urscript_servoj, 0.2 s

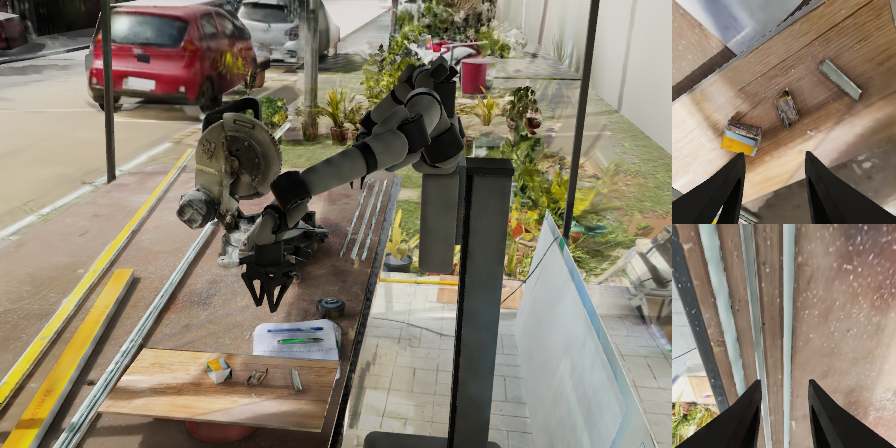R joints -70 78 -98 -64 -4 -19 -42, 271 -585 129, 0 -14 -99, 100 -1 1, 29. L joints -63 81 -63 -57 -30 -59 -47, 323 579 230, 6 7 -100, -86 52 -1, 38. Camera 12 1789 853, 13 -93 -34, -99 -14 0
servoj([-1.2210, 1.3684, -1.7103, -1.1208, -0.0645, -0.3384, -0.7336]) # right
rq_move(172) # right
servoj([-1.0924, 1.4062, -1.1061, -1.0025, -0.5233, -1.0241, -0.8187]) # left
rq_move(148) # left

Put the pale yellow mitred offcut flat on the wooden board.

rq_move(170) # right
servoj([-1.0965, 1.4089, -1.1089, -1.0051, -0.5178, -1.0227, -0.8406]) # left
rq_move(143) # left
